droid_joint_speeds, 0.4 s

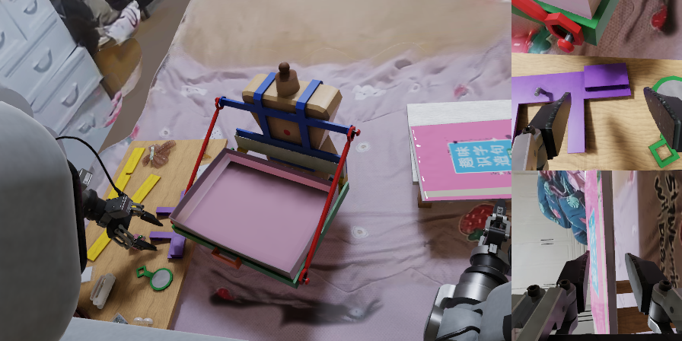R joints -153 -36 51 107 -120 26 -87, 509 -431 135, 94 -30 -16, -15 5 -99, 34. L joints 121 25 -51 -89 -55 -11 48, 418 308 108, 8 -55 -83, -99 -13 0, 61. Camera 1 -193 860, 61 29 -74, 19 -96 -22

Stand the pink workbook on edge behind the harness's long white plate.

[-0.02, -0.06, 0.06, -0.16, 0.02, -0.05, 0.12, 0.66, 0.00, 0.00, 0.00, 0.00, 0.00, 0.00, 0.00, 0.39]
